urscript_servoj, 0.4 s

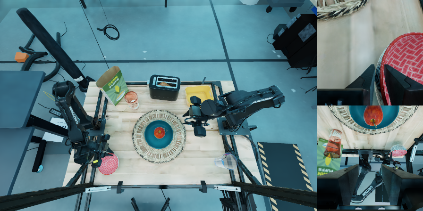R joints 15 75 81 -53 12 10, -51 -111 309, 2 69 -72, -100 0 -3, 34. L joints -75 61 19 -19 -32 -68, -187 310 72, -24 -64 -73, -96 7 25, 10. Camera -264 18 933, 42 0 -91, -1 -100 -1
servoj([0.2586, 1.3056, 1.4064, -0.9298, 0.2124, 0.1785]) # right
rq_move(146) # right
servoj([-1.3096, 1.0571, 0.3326, -0.3388, -0.5571, -1.1942]) # left
rq_move(222) # left

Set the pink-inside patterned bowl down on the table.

servoj([0.2514, 1.2998, 1.4131, -0.9401, 0.2075, 0.1708]) # right
rq_move(145) # right
servoj([-1.3242, 1.0942, 0.2900, -0.2608, -0.5588, -1.2023]) # left
rq_move(255) # left
